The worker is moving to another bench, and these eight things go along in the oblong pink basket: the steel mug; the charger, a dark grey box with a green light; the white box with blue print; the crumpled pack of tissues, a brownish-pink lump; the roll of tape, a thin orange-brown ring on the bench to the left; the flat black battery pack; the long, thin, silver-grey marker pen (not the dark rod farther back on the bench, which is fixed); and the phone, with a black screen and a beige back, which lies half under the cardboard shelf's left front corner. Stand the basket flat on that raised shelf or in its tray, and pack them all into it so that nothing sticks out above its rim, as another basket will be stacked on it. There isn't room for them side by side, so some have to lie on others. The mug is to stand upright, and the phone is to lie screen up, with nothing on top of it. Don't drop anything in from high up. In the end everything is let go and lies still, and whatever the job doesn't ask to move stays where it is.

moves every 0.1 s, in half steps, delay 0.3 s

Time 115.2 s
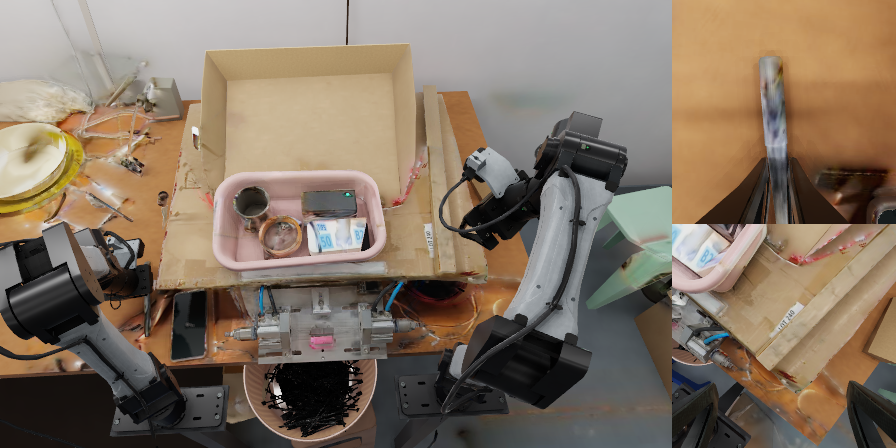C555 R563643353472587539573493568089 L388723361502593537598492515013

R504504501 L505512487496500499495
R504504501 L506514485494498499500
R501502502 L506514485494498499500
R501502502 L506514485494500499500
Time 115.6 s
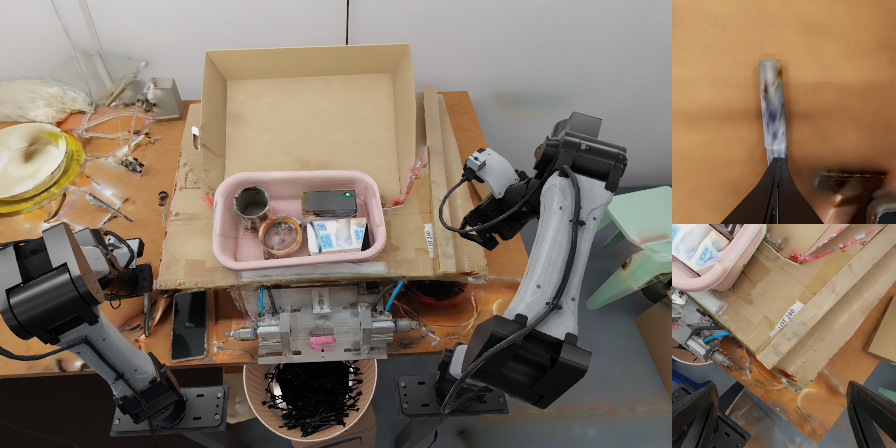C555 R563644353472588539573493568089 L387722361502593538599492515000

L506514485494500499505
L506514485494500499500
L506514485494498499500
L506514485494498499500
L506514485494498499500
L506512485494500499500
L508514485494500499500
L506512485494500499500
L506512485494500499534
L506512485494500499534
L505510489494500499518
L501504494
L501504496
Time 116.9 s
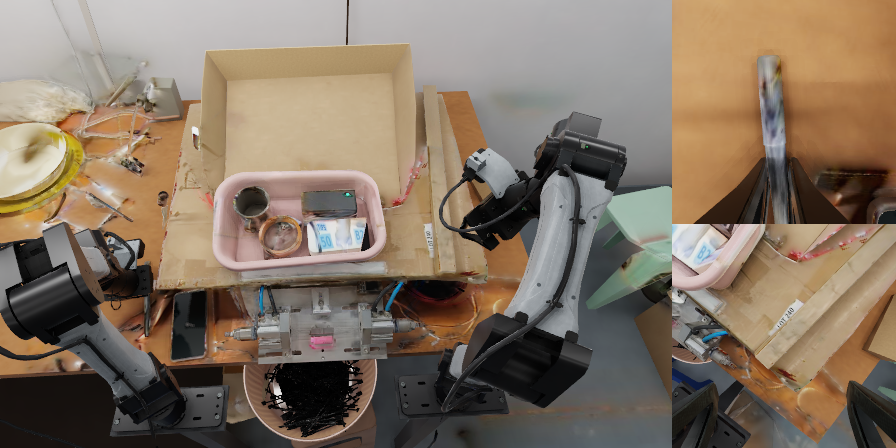C555 R563644353473588539574493567089 L388723360502593537598492515025

L501504496
L502508492
L504512491
L505516487
L508518485
L508518483
L508518483494500499500
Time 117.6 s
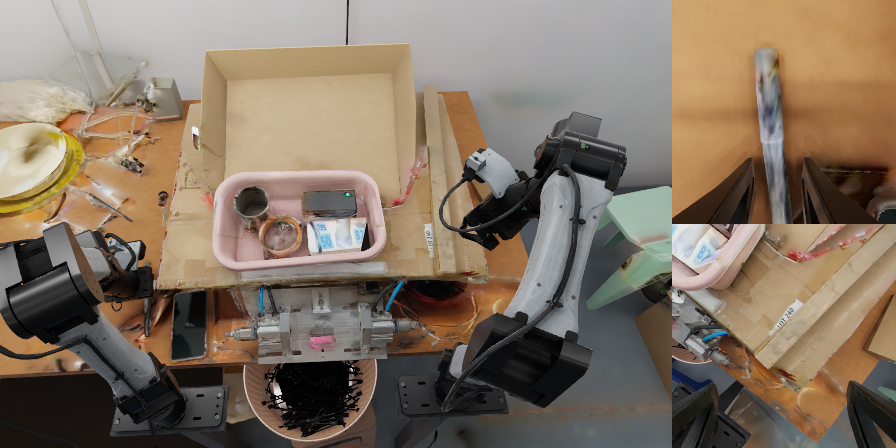C555 R563644353473588539573493567089 L388724360502593537598491515034

L508518483494500499500
L509518482495500497500
L509518482493500496500
L509518482493498496500
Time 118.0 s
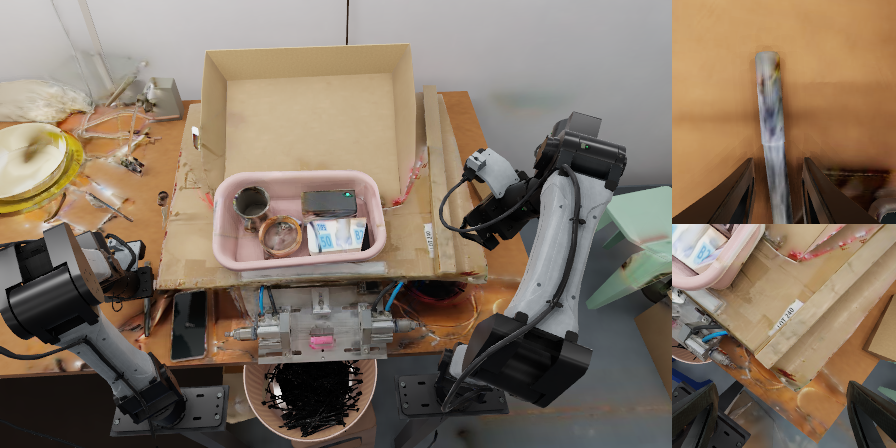C555 R563644353473588539573493567089 L388724360502592538599492515034

L509518482493498496500
L509518482493500496500
L509518482492500498495
L509518482492500498495
L509518482493500496490
L513518482493500494490
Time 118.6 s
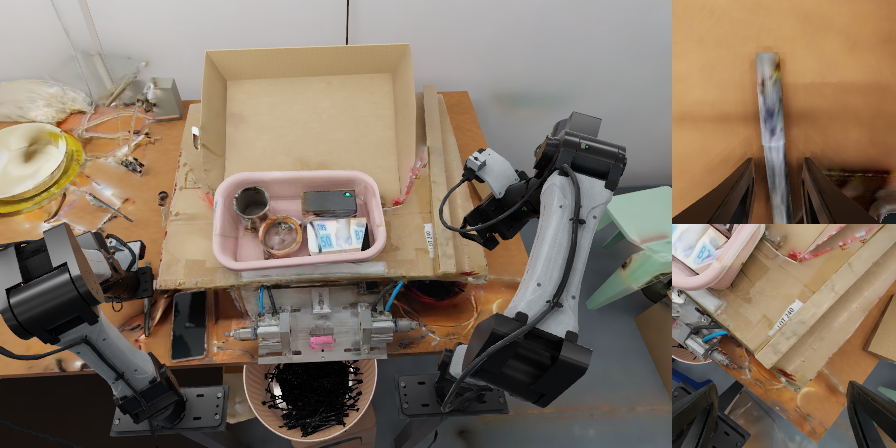C555 R563644353473588539573493568089 L388724360501592539599492515033

L514518483493500494490
L516518483493500494490
L516518483494502492491
L518516484494502492493
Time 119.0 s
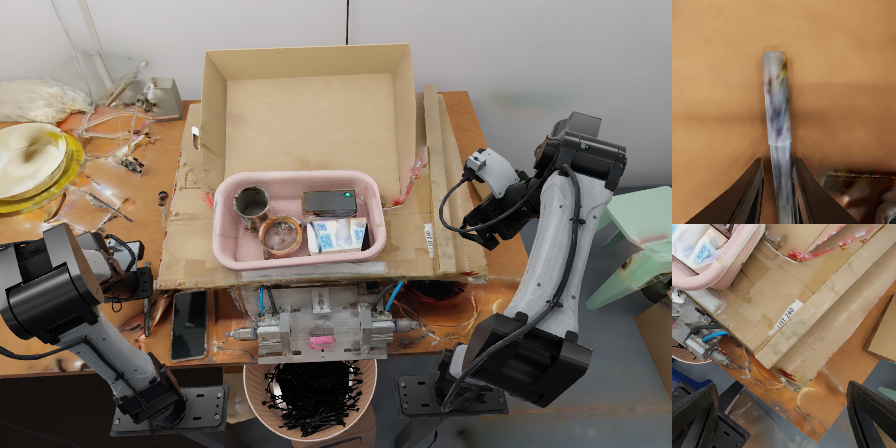C555 R563644353473588539573493568089 L387724360499592538599494516020

L518516484494502492495
L518516484494502492495
L517502490494502492505
L514488493494502492500
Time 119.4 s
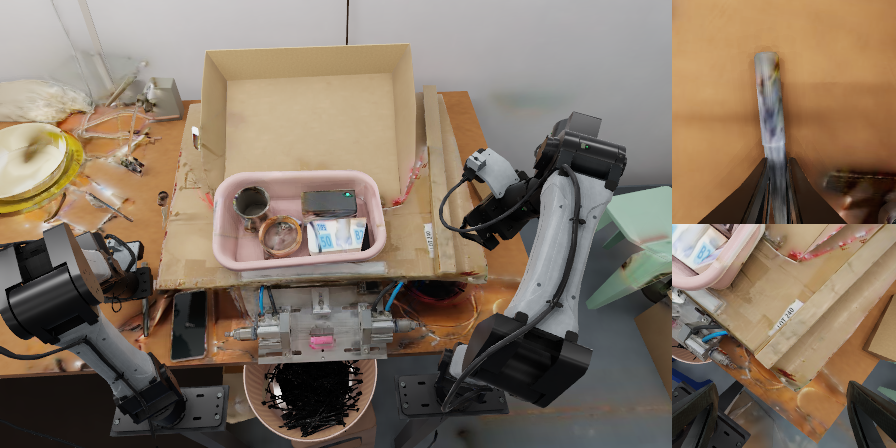C555 R563644353473588539573493568089 L387724360499592538599495516014

L513454497496502493500
L509422504500504498500
L506370526509510504500
L497326553520516509500
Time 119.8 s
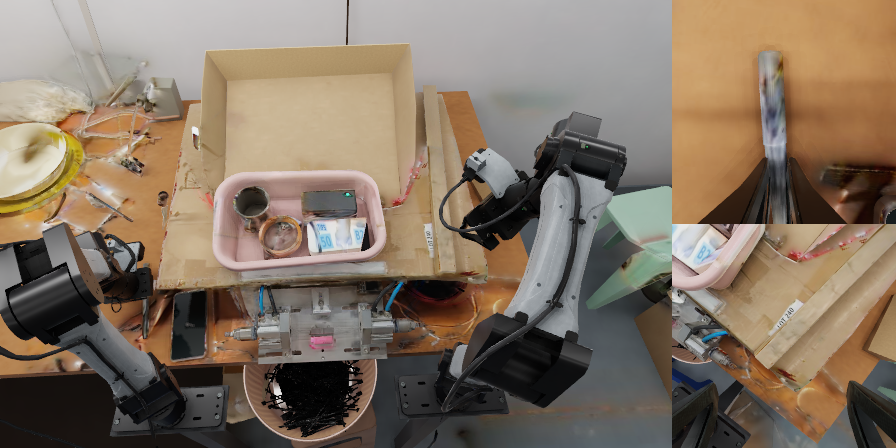C555 R563644353473588539573493568089 L388724358502594534598492516014

L510304568526528513500
L529304567526536513500
L561318560524548510500
L583328557524554510500
